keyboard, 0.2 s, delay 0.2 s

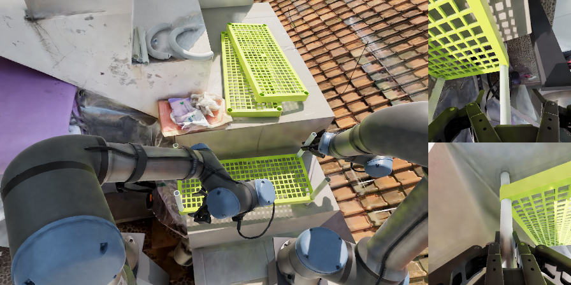R 380 869 583, -69 67 27, -35 1 -94, 19. L -76 855 323, -70 70 15, -18 2 -98, 70. Camera 1019, 0 82 57, 100 0 0

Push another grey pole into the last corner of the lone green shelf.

R> d2 x19
